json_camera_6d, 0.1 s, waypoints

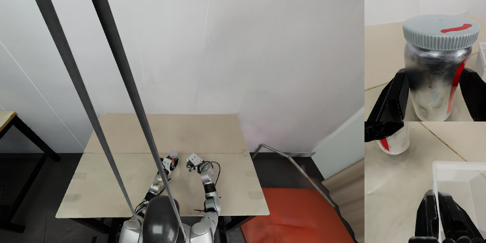R 56 278 1055, -50 2 86, 69 -59 42, 4. L -56 239 1059, 42 -57 71, 91 32 -27, 51. Camera 1030, 3 -66 -75
{"right": {"position": [0.056, 0.278, 1.055], "rotation": [-0.517, -0.810, -0.277, 0.693, -0.586, 0.419], "gripper": 0.004}, "left": {"position": [-0.056, 0.239, 1.059], "rotation": [0.077, -0.757, -0.649, 0.906, 0.324, -0.271], "gripper": 0.051}}

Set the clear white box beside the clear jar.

{"right": {"position": [0.073, 0.281, 1.057], "rotation": [-0.483, -0.834, -0.266, 0.724, -0.551, 0.414], "gripper": 0.000}, "left": {"position": [-0.036, 0.241, 1.063], "rotation": [0.084, -0.744, -0.662, 0.899, 0.343, -0.271], "gripper": 0.011}}
